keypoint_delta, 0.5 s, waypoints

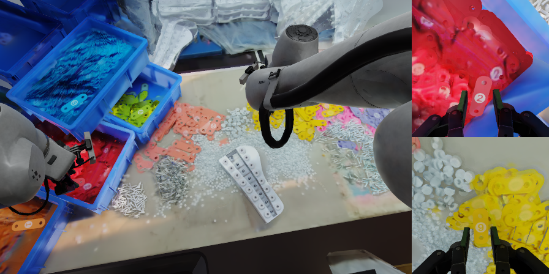R 208 751 458, 0 100 1, 60 -1 80, 35. L -374 713 221, -1 100 0, 41 0 -91, 40. Camera 790, 0 90 44, 100 0 0

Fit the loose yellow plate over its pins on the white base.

R502517500497501497503501504 L499501501498499503501500495
